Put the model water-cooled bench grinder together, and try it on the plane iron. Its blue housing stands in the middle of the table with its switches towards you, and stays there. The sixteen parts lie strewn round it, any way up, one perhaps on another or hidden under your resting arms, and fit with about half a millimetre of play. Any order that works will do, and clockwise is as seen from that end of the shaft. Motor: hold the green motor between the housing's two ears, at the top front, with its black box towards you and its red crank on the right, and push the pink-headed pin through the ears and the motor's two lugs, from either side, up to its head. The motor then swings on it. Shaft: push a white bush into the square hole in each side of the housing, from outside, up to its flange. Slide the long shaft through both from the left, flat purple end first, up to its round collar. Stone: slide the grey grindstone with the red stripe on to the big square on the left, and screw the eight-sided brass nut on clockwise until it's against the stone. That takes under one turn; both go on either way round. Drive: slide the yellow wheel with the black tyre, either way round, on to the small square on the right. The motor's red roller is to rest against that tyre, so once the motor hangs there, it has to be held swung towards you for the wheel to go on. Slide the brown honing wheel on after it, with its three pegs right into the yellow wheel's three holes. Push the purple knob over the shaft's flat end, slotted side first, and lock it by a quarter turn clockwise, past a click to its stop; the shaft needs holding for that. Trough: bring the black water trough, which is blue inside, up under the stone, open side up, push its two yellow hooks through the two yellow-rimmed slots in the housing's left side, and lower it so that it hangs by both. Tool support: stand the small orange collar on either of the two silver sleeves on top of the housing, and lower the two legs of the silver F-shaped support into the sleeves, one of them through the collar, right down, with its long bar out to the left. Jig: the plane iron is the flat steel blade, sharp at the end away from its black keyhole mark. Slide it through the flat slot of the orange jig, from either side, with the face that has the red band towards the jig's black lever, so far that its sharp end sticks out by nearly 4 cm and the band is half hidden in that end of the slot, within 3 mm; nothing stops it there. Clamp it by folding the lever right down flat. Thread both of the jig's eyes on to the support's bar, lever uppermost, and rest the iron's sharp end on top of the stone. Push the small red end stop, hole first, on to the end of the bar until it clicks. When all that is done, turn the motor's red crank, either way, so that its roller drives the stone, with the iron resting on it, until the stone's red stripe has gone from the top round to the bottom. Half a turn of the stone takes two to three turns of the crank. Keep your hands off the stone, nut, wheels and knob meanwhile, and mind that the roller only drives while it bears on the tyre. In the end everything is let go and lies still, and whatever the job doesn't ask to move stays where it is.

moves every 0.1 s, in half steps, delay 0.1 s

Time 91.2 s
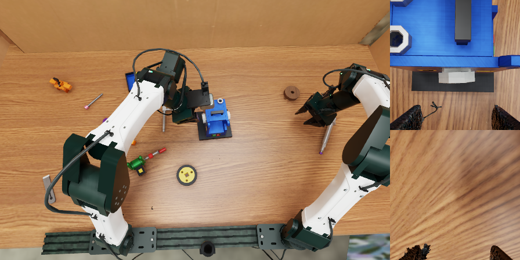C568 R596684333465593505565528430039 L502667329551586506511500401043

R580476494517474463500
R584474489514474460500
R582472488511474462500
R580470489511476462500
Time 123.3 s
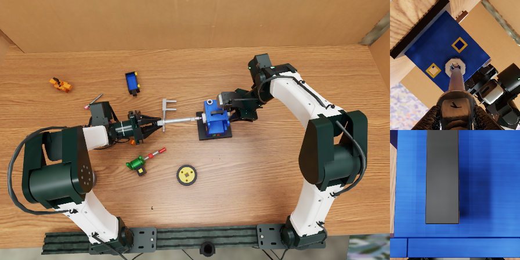C568 R529677332450587495490501600031 L472676325594517529492429570019

L510500501
L510502501
L508502501
L508502501
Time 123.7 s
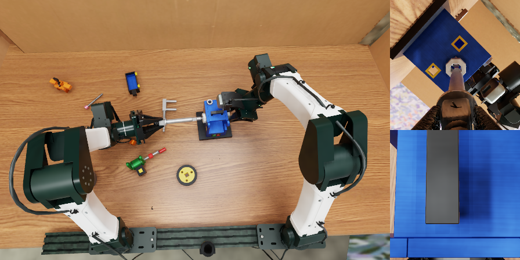C568 R529677332450587495490501600031 L473675325594517529492428569019

L509502503
L509502503
L509502503
L510502501
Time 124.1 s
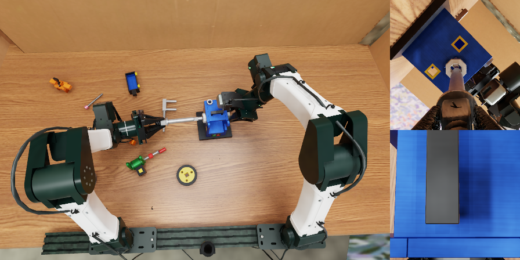C568 R529677332450587495490501600031 L475676326594517529492428569019

L510502501
L510502501
L506500502
L503500503
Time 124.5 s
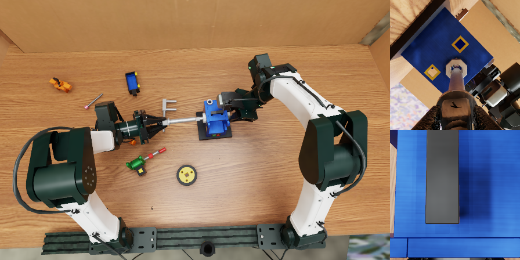C568 R529677332450587495490501600031 L476676326594517529492429570019

hold
hold
L508500503
L516500503
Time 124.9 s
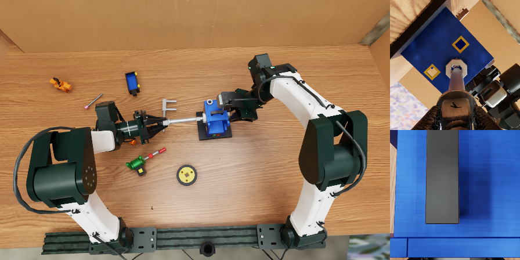C568 R529677332450587495490501600031 L476676326594517529491429570019

L520502503
L520502503
L520504503492498497490
L522502503494500498490
